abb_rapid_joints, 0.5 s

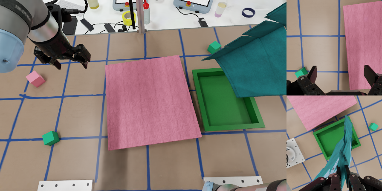R joints 70 -80 34 -46 -90 -89, 489 -413 611, 0 -1 -100, 93 -36 1, 12. L joints -92 -88 -91 -87 93 -2, 499 240 360, 7 5 -100, 1 -100 -5, 89. Camera 177 -21 805, 41 4 -91, -3 -100 -5
T_ROB_R: MoveAbsJ [69.6,-79.7,34.4,-46.5,-89.9,-89.1], vmax, fine, tool0;
T_ROB_R: g_MoveTo 11.9;
T_ROB_L: MoveAbsJ [-91.5,-88.2,-90.6,-86.7,92.8,-2.4], vmax, fine, tool0;
T_ROB_L: g_MoveTo 88.8;

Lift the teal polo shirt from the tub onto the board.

T_ROB_R: MoveAbsJ [70.8,-80.5,35.2,-46.4,-89.4,-80.1], vmax, fine, tool0;
T_ROB_R: g_MoveTo 0.0;
T_ROB_L: MoveAbsJ [-90.9,-88.6,-88.0,-90.7,90.8,-7.0], vmax, fine, tool0;
